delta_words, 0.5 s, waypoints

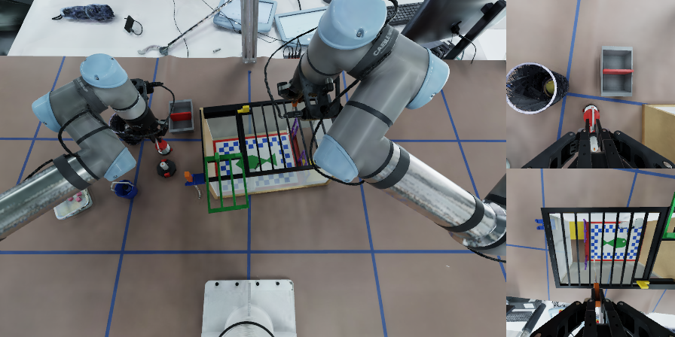R 123 513 392, -4 95 30, -99 0 -13, 12. L -314 707 372, 0 100 0, 99 0 13, 17. Camera 796, 1 94 35, 100 -1 0

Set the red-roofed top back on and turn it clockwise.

R right 0 close 12 L up 43 close 17
